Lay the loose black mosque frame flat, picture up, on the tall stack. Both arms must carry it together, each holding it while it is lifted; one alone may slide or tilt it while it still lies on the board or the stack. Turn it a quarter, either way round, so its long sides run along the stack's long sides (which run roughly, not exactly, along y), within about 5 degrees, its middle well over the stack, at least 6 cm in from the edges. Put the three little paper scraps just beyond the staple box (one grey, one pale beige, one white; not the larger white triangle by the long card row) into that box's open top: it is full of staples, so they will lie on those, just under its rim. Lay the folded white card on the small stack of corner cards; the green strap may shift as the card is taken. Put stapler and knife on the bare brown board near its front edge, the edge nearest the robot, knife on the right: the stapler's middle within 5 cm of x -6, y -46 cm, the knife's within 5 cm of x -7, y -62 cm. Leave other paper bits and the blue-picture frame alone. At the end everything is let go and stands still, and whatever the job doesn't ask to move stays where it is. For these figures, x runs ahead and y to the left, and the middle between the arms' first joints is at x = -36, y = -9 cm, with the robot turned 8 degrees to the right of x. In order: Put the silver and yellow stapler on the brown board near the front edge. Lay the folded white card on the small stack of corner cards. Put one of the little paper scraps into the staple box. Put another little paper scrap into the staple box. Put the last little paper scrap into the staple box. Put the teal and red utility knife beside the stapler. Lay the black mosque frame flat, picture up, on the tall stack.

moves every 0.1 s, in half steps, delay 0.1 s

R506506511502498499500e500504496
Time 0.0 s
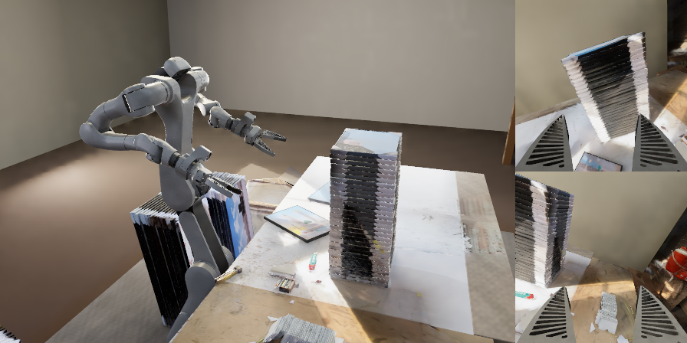C520 R485660631586539467479469408119e344620711 L532652752587535466455528415119e418593852

R525522538506488500500e497514482
R549542580511476500500e498532460
R564562621515466501500e497544439
R568582654516456503500e500552421
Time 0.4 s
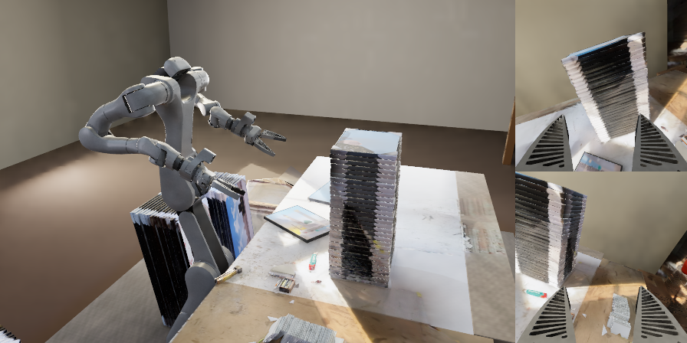C520 R492666642589541479489473404119e344624706 L532652752587535466455528415119e418593852

R561600674515448507500e508560401
R542614681513444512500e517564385
R514632670507442519500e527560372
R482652641500442523500e538552362
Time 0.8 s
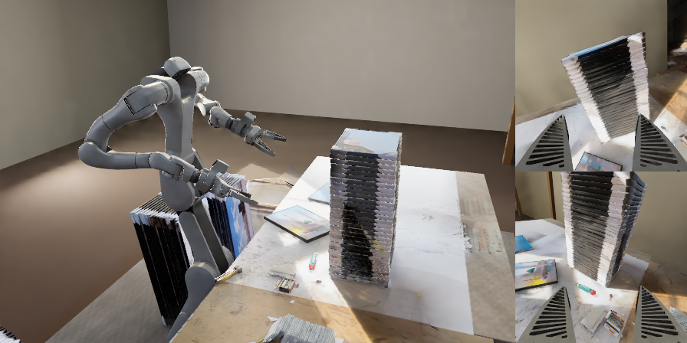C520 R501688678586548516526485405119e346634686 L532652752587535466455528415119e418593852

R455666598496444529500e548542358
R433672544489448534500e556528358
R421670483481456535500e560514362
R416660429477466534500e559498371
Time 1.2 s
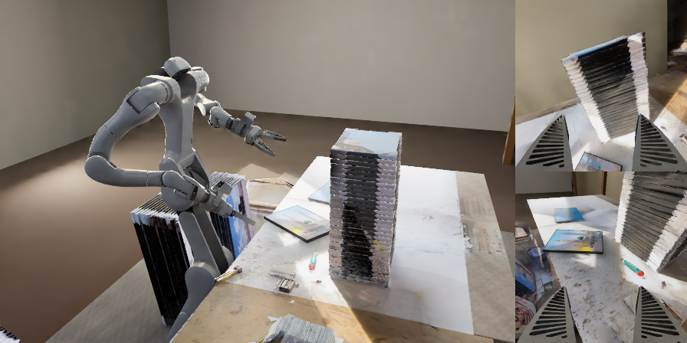C520 R490722696562565544562493422119e354641660 L532652752587535466455528415119e418593852

R420638389475474535500e557486385
R430612368475482531500e551480402
R444580367477488525500e542476423
R456554388482494520500e532478443
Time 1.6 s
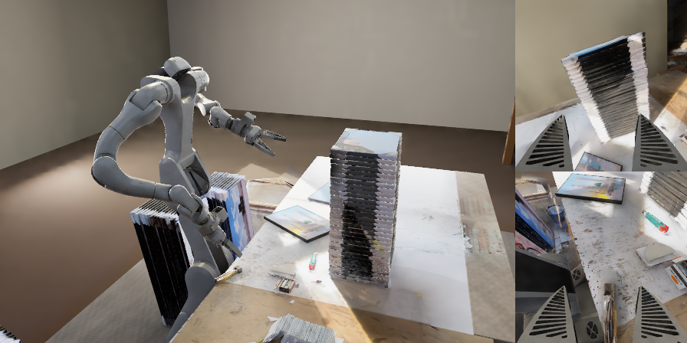C520 R473748677537583541575499434119e364639639 L532652752587535466455528415119e418593852

R477528427489498511500e519486465
R493510469e508494486
R500502494
hold
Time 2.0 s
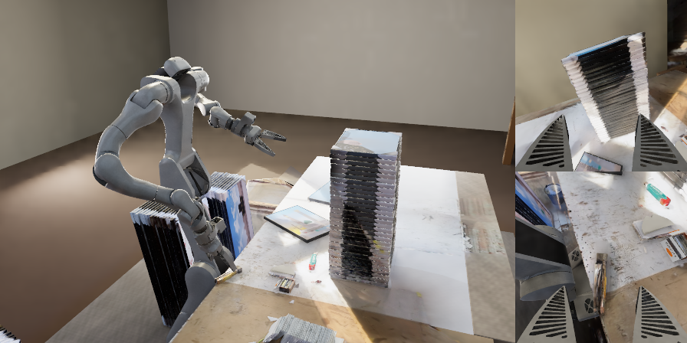C520 R469754664531588535577499436119e368637632 L532652752587535466455528415119e418593852

hold
R500500504
R500500504
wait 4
R502508506500500500486
R505516509500500500486
R516536515499500498460
R524552519497500499462
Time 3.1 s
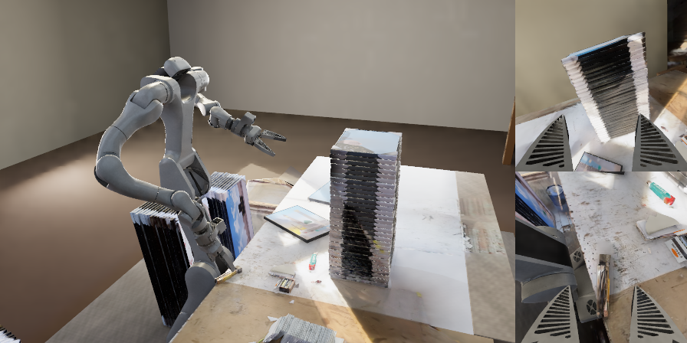C520 R468757667530588536577501436095e369639634 L532652752587535466455528415119e418593852

R530552519499502498462
R535546515499502496484
R524536508497500497492
R518524504
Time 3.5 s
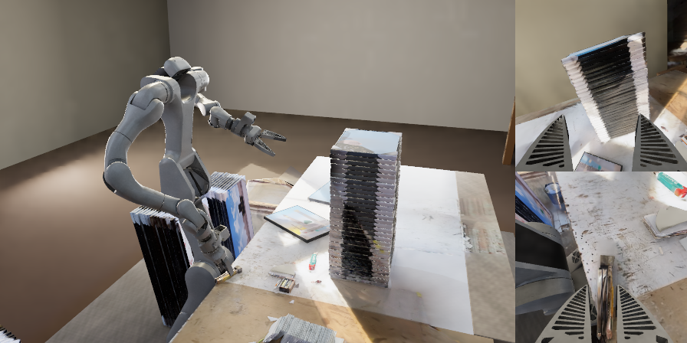C520 R472767671530588536576501436046e374645639 L532652752587535466455528415119e418593852

R514510497499500498474
R509502497499500498474
R503500497498500501490
R502500495498500501494
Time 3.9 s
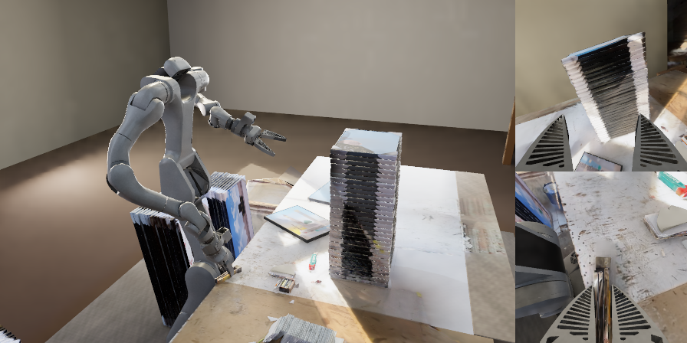C520 R474769672530588536576500436027e376647641 L532652752587535466455528415119e418593852

R502500495497500499494
R500502496497500499494
R501500497500500500504
R498500501500500500490
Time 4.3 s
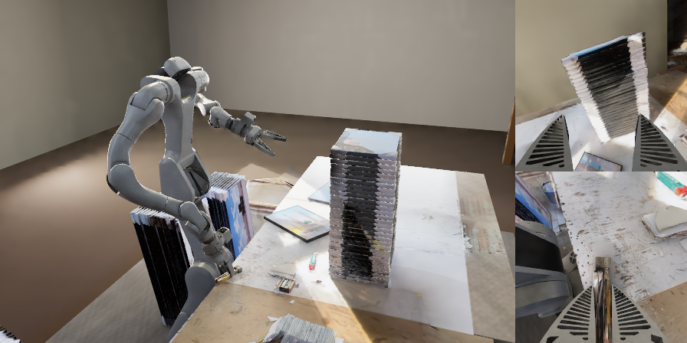C520 R474769671531588536576500435027e376647641 L532652752587535466455528415119e418593852

R499500498500500500504
hold
R500488500
R500476500
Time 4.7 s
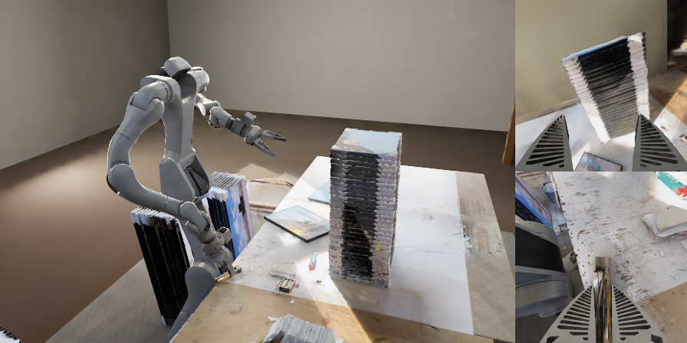C520 R474769672530588536577500436027e376646640 L532652752587535466455528415119e418593852

R500450487500506500500
R496430478501512502500
R492452445501532502500
R490480416501550502500
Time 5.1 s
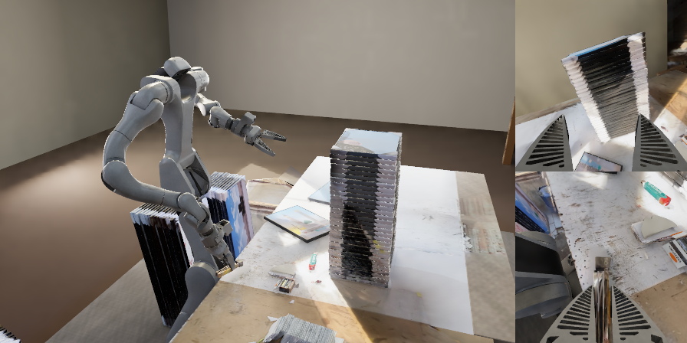C520 R476758667534588533571499430027e372643639 L532652752587535466455528415119e418593852

R481502398501562504500
R482508396503570503500
R483512391503572503500
R484512393503572501500
